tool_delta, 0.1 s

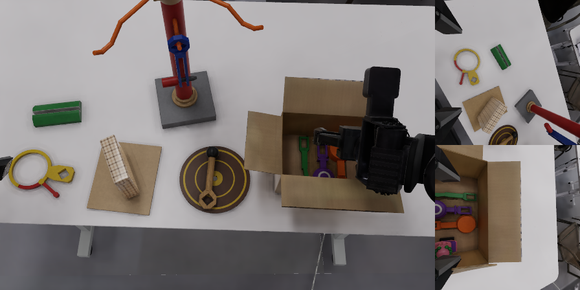R 251 733 344, 4 83 55, 100 0 -7, 107. L -382 644 277, 24 84 49, 90 0 -44, 107. Camera 861, 0 91 40, 100 0 0

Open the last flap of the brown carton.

R507532488499500500499 L500500500
